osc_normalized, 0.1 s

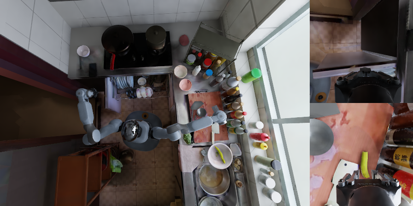R 285 -753 108, 17 -38 -91, 52 -75 42, 32. L 289 460 55, 30 8 -95, 92 24 31, 0. Camera 62 -198 1366, 18 5 -98, 20 -98 -1

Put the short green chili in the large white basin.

[-0.006, 0.001, 0.003, 0.000, 0.000, 0.000, 0.33, 0.000, 0.000, 0.000, 0.000, 0.000, 0.000, 1.00]
